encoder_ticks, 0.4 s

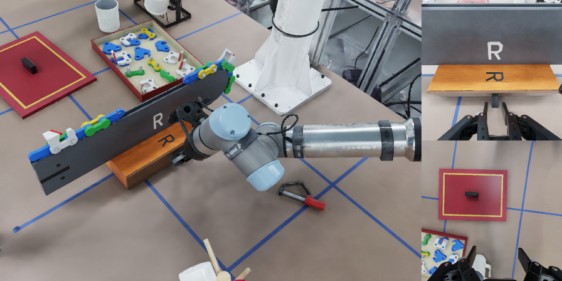R joints 78 -91 107 -94 132 12, 493 -667 220, 0 -2 -100, 9 -100 2, 88. L joints -38 -126 -73 -144 -126 11, 499 94 53, 0 -50 -87, -100 0 0, 34. Camera 936 621 904, -47 -46 -75, -75 66 7
2931,1015,3264,981,3548,2185,88,1610,614,1219,414,616,2179,34

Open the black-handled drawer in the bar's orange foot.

2931,1015,3264,981,3548,2185,88,1620,599,1251,395,627,2175,34
